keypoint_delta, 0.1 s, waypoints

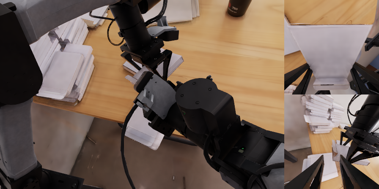R -24 405 211, -60 43 67, 60 -32 74, 40. L -18 444 298, 27 90 -33, 62 -43 -66, 87. Camera 558, -9 88 46, 100 10 0

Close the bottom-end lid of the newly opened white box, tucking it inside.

R490509511497500497502496504 L500501501498500501503497494
